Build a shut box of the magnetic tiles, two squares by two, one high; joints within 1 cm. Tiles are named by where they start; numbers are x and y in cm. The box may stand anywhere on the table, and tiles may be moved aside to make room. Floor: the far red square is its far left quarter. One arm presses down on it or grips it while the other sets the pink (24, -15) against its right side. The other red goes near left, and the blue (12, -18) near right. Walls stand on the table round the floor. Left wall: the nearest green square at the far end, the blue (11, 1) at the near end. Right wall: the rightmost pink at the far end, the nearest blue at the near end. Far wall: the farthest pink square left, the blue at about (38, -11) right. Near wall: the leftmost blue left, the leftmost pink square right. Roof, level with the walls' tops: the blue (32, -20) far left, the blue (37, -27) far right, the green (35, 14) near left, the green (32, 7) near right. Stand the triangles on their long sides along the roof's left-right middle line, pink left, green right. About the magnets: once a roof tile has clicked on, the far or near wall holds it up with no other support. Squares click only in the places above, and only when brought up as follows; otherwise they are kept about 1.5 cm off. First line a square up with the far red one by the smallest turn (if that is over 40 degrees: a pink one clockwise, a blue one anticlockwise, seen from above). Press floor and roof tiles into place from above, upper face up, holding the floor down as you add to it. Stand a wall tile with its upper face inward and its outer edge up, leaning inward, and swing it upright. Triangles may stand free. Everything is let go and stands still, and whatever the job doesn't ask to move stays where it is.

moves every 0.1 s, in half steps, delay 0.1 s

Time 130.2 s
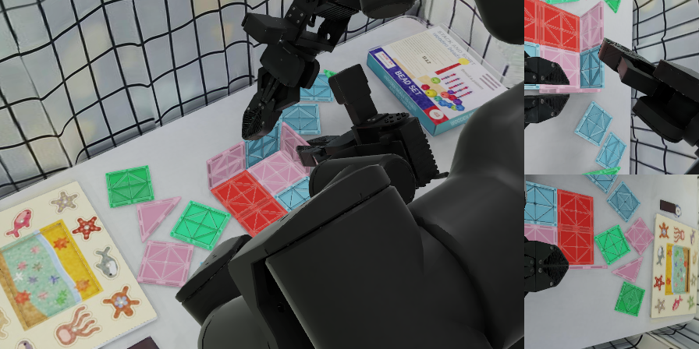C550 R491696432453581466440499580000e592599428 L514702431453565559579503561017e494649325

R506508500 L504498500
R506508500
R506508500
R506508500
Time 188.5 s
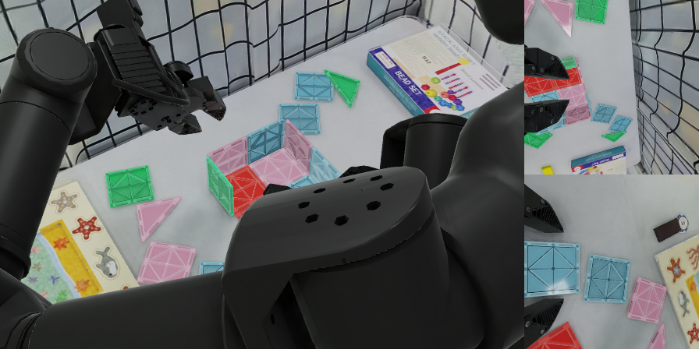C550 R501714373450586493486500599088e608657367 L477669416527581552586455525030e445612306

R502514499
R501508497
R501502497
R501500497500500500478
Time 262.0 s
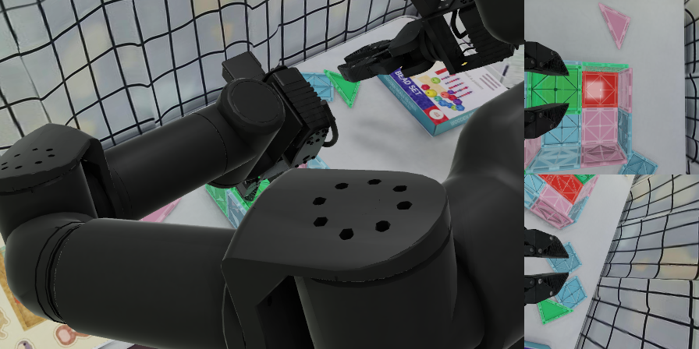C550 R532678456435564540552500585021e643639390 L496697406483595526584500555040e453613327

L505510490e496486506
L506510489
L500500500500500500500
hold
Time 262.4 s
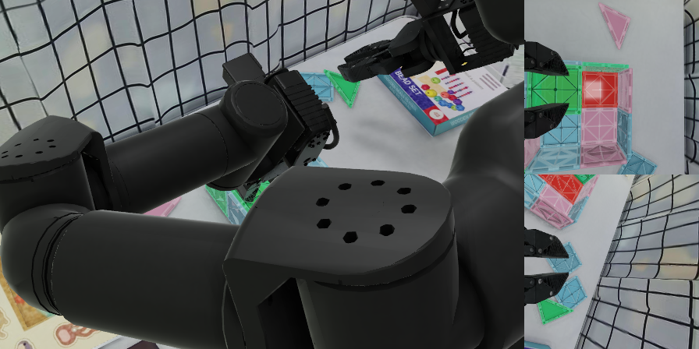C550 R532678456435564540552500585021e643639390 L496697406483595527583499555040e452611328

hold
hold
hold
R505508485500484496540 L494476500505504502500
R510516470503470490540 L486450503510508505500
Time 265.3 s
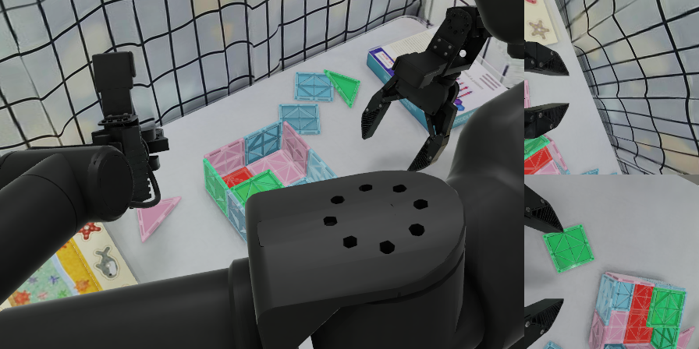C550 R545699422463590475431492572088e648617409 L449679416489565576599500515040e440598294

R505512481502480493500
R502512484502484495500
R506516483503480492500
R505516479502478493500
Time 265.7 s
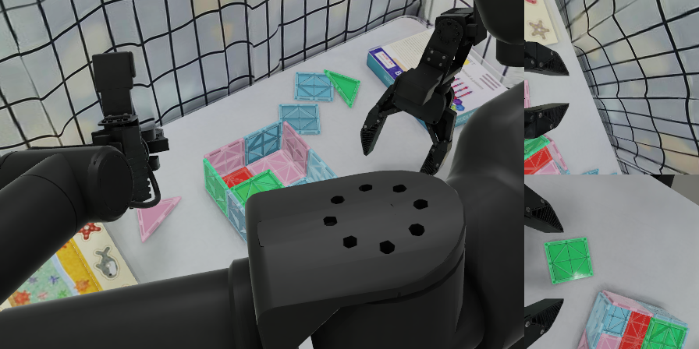C550 R547702417475592471418496557088e645618411 L449679416489565576599500515040e440598294

R502510489500486496500
R500510496501492497500
R501514497501492497500
R502516495499492496500
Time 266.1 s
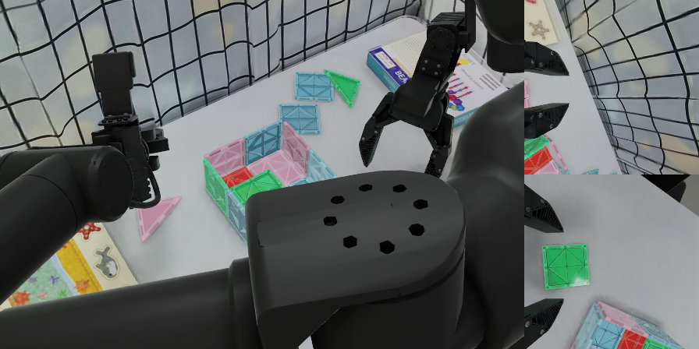C550 R548704415480593470413498550088e642620411 L449679416489565576599500515040e440598294

R500516496500492496500
R500514496501492497500
R500510496499494498500
R502506499
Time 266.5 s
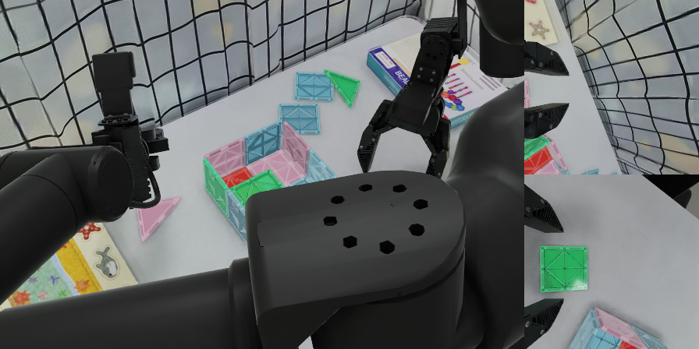C550 R548707414484594469410499544088e640621412 L449679416489565576599500515040e440598294

hold
hold
hold
R497518499
R497530499
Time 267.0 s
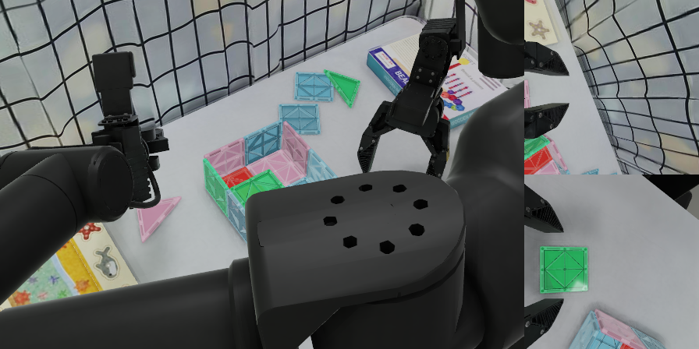C550 R548708414485594469410500543088e639622412 L449679416489565576599500515040e440598294

R499530496
R501526497
R501516497
R503514497
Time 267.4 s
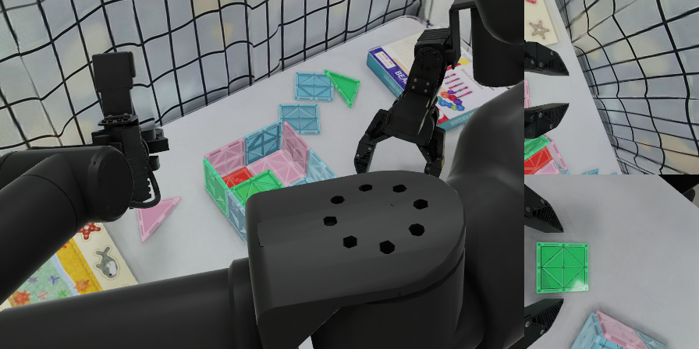C550 R548713415485594469410500543088e638624411 L449679416489565576599500515040e440598294

R502516495
R502518495
R502518495
R501518497
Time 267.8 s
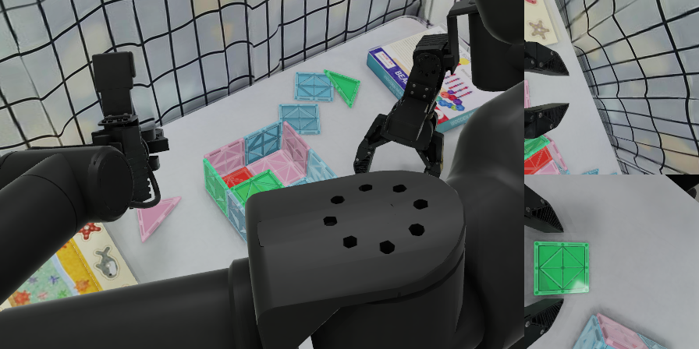C550 R548715415485594469410500543088e637624411 L449679416489565576599500515040e440598294

R503514497
R502508495
R502504495
R501502497500500500478
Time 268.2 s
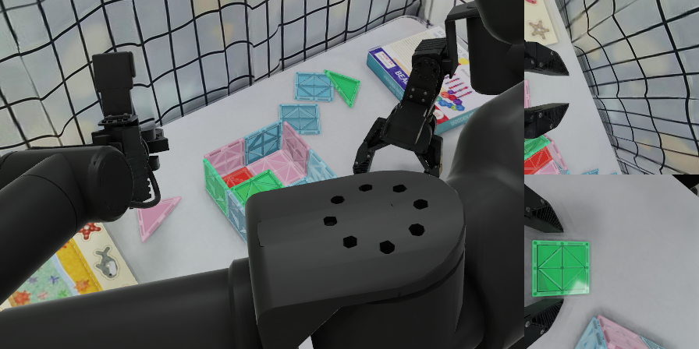C550 R548717415485594469410500543088e636625411 L449679416489565576599500515040e440598294

R501502497500500500478
R501502497500500500482
R501502497500500500493
R501502497500500500493
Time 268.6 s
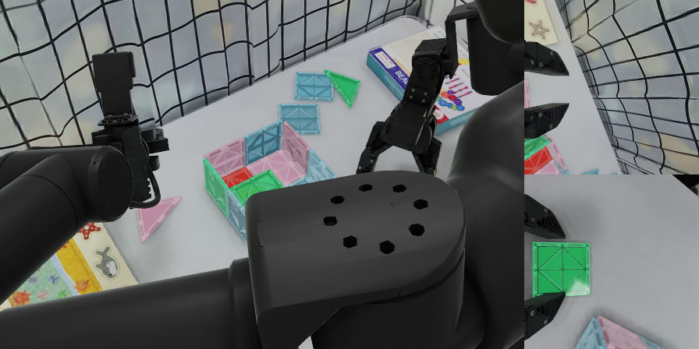C550 R548717415485594469410500543074e636625411 L449679416489565576599500515040e440598294

R501502497500500500493
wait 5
R502474499
R502448499
R495426504503488503490
R491418510506474504490
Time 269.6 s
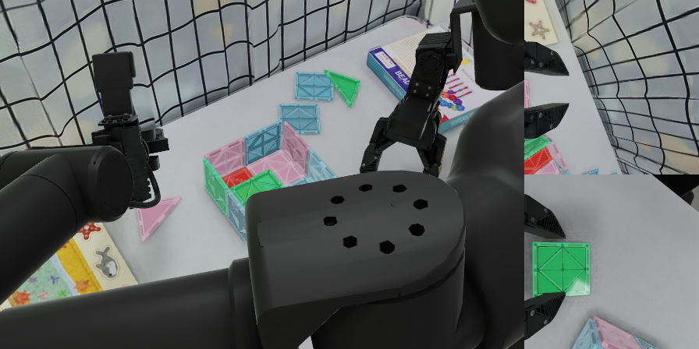C550 R549712413486594468409501542074e638623411 L449679416489565576599500515040e440598294

R480422510507466506490
R472428511507464508490
R456438508507462508490
R446446510509462507490
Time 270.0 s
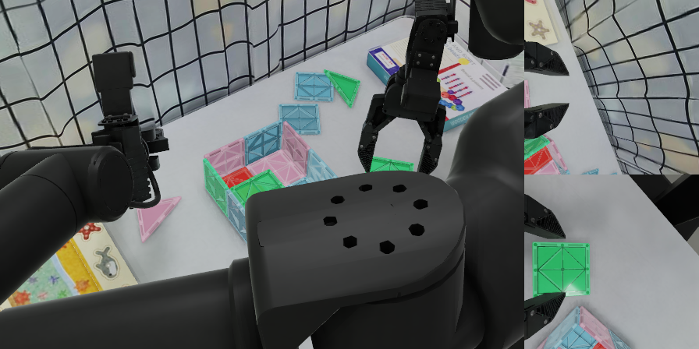C550 R546698413491594468402497519074e635619415 L449679416489565576599500515040e440598294

R435460508507462508490
R433470509507462506490
R428480508507462506490
R426482507507462506490
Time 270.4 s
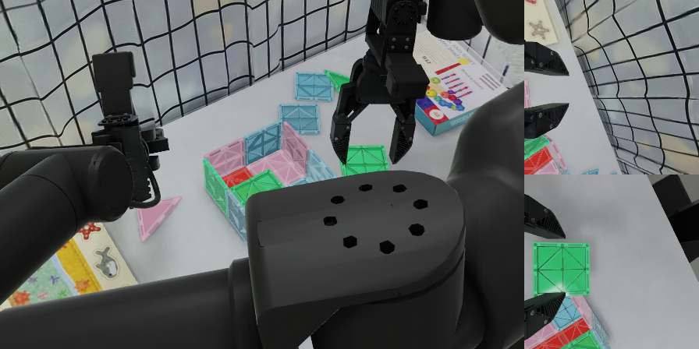C550 R536692413496595470400494494074e624621419 L449679416489565576599500515040e440598294

R427486506508464505490
R430488508508466505490
R455490506504478505490e441474514
R462492506503482503490e449470513
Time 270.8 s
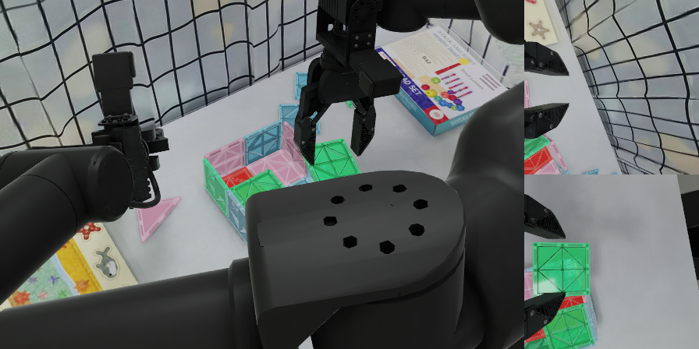C550 R522690413499596473406490466074e605620421 L449679416489565576599500515040e440598294

R466494511507480502490
R459494505505480502490
R468496506503484503490
R479502506503488503490
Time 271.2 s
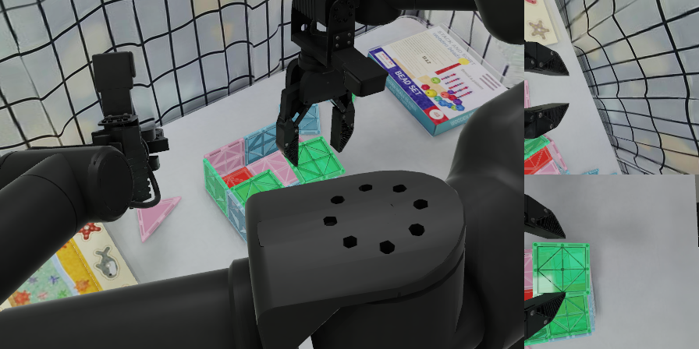C550 R515690414502597476412490454074e595617422 L449679416489565576599500515040e440598294

R485506506503492501490e475484503
R489508504503494501490e480484503
R491506505503494501490
R491508504501492502490
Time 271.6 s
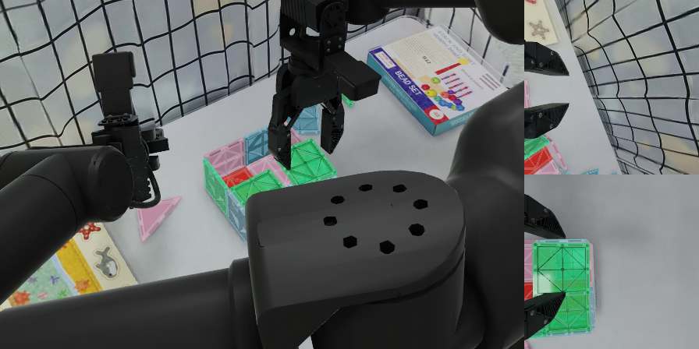C550 R513692414502597477415490449074e590615422 L449679416489565576599500515040e440598294

R491508504501492502490
R493504505
R495500504
R495496504
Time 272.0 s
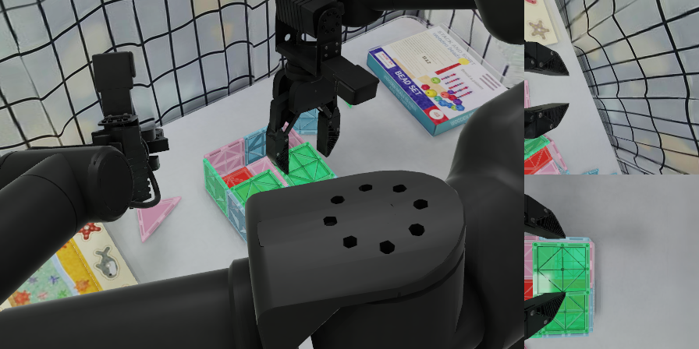C550 R512694414502597477417489445074e587615421 L449678416489565576599500515040e440598294

R497496503
R497496503
R497496503
R497496503
hold
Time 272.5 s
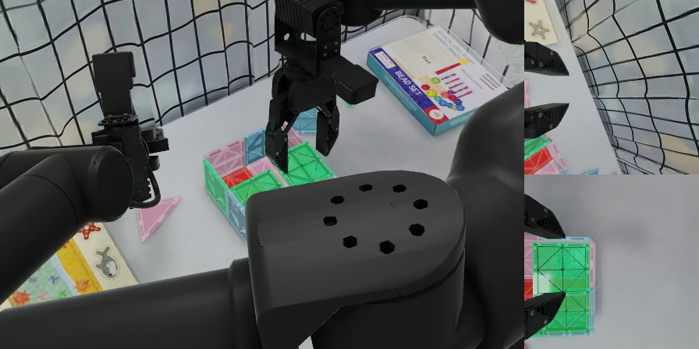C550 R511693414502597478417489445074e587615421 L449678416489565576599500515040e440598294

hold
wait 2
R499510503503500501490
R496518506
R499516503
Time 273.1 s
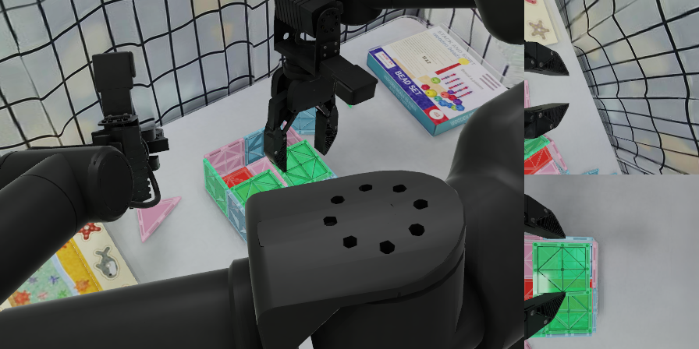C550 R511694415501598479417489445074e587615421 L449678416489565576599500515040e440598294

R502514499
R503514497
R507512495
R510508494
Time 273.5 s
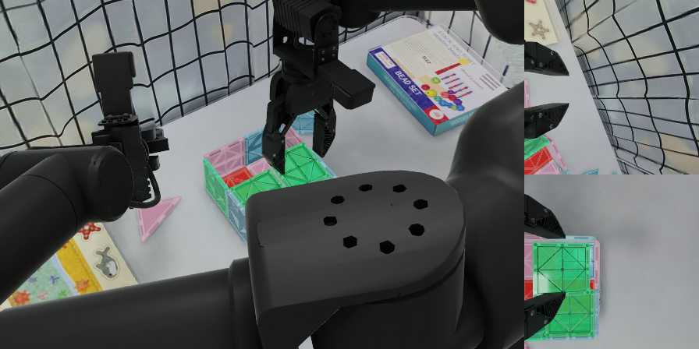C550 R511696416501598479417489445074e586615420 L449678416489565576599500515040e440598294

R511506496502502495490
R512508498507502491490
R507508495508502488490
R504510494508502486490
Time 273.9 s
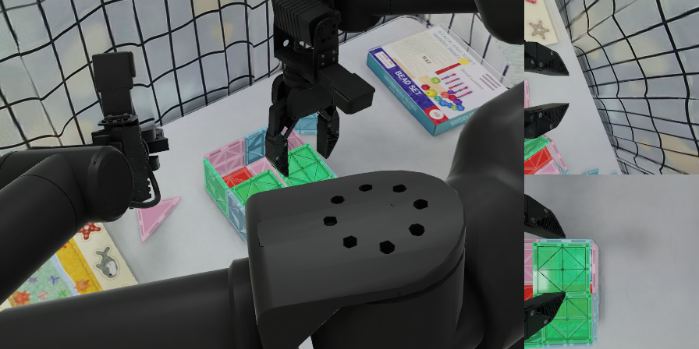C550 R512697416504598482416493446074e587616420 L449678416489565576599500515040e440598294

R500508496501500491490
R499504498
hold
hold
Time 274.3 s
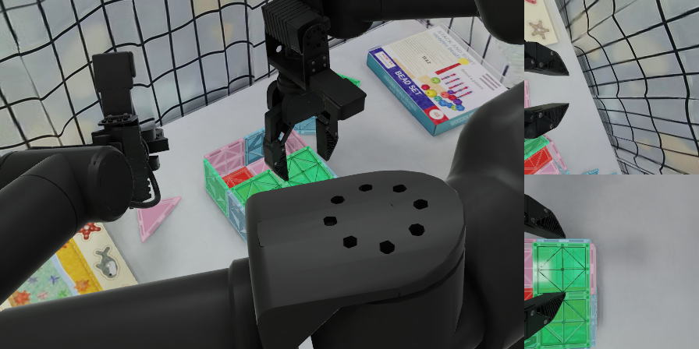C550 R512698415510598484416499446074e584616419 L449678416489565576599500515040e440598294

hold
hold
R500502500499500498514
R500502500499500498511
R500500500500500500508
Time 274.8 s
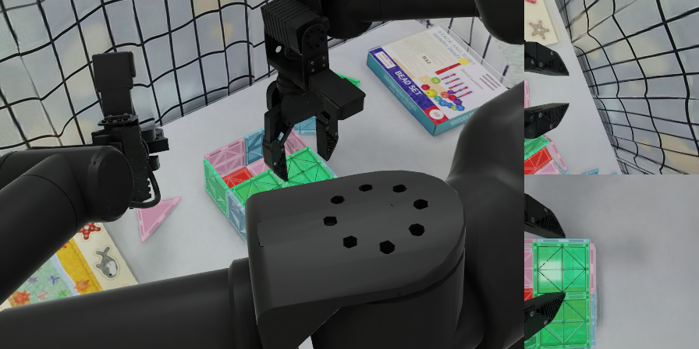C550 R512698415510598483416500446078e583616419 L449678416489565576599500515040e440598294

hold
hold
hold
hold
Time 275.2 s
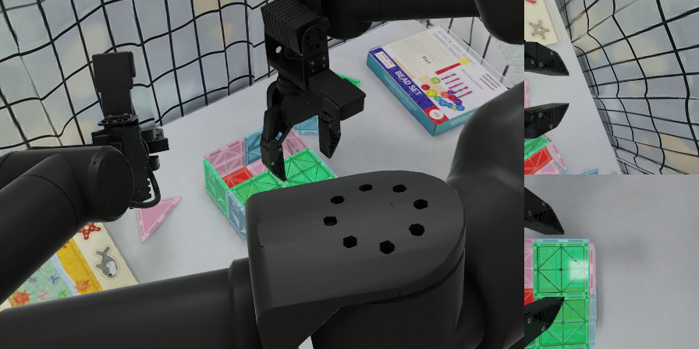C550 R512698415510598483416500446084e583616419 L449678416489565576599500515040e440598294

R500486500
R500474500
R500478496500500500460
R503488492500500500460
R506494489500500500464e511486511
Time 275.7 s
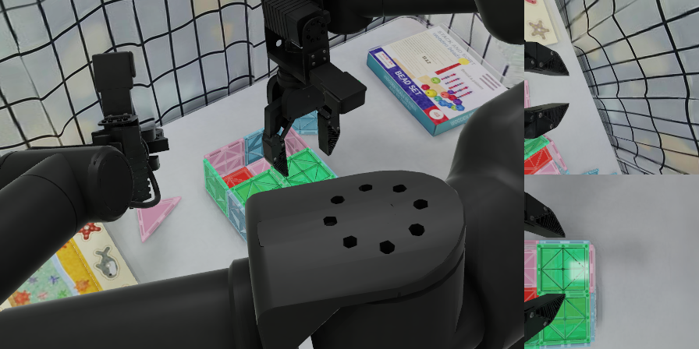C550 R513695415511598483416500446077e584615420 L449678416489565576599500515040e440598294

R508496486500500500483e512486510
R507498495502498499494
R504500499
R502500499
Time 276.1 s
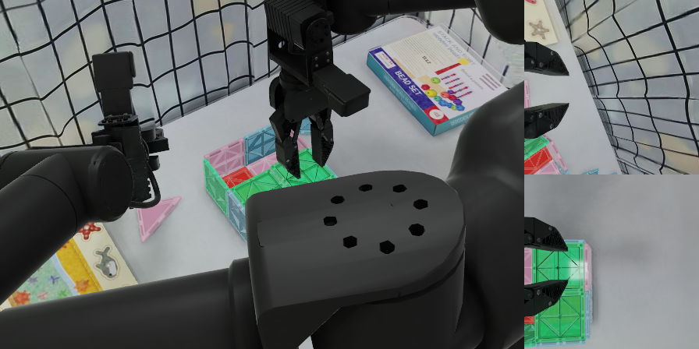C550 R513694413510598484416500446041e586613421 L449678416489565576599500515040e440598294

hold
R504506499
R504512500
R504512499
R505512496
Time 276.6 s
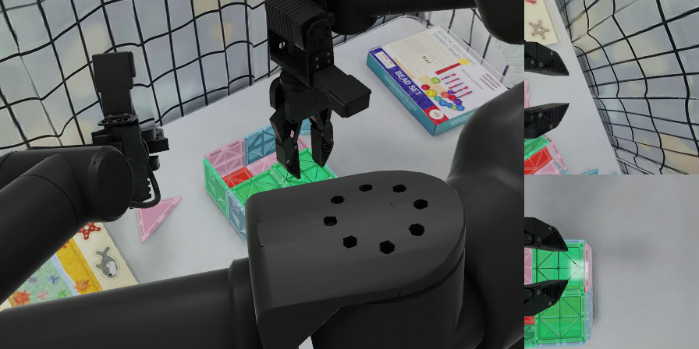C550 R513695413510598484416500446041e586613421 L449678416489565576599500515040e440598294

R503510492
R505510492
R505510492
R507510491e501494504
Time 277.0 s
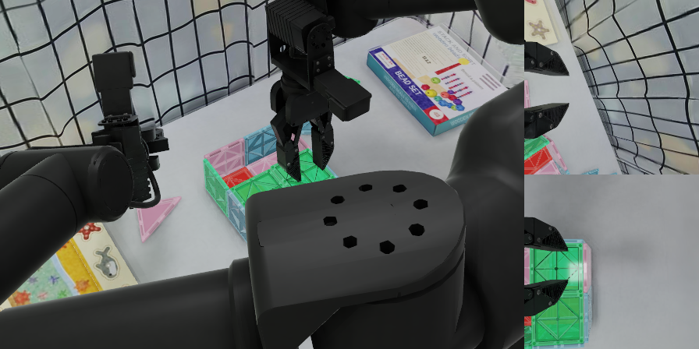C550 R514696413510598484416500446041e586614421 L449678416489565576599500515040e440598294

R507510491e503492503
R509508495
R509508495
R508508493
